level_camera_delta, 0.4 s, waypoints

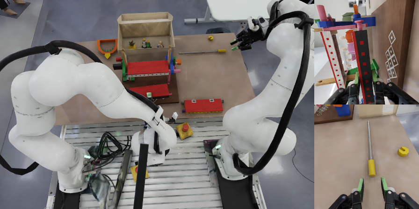R 460 889 822, -77 64 -3, -3 1 100, 42. L -47 848 448, -11 10 99, 1 100 -9, 26. Camera 939, -1 90 43, 100 1 0

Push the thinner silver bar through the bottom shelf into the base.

R456530499501497500499 L500500500500500500474
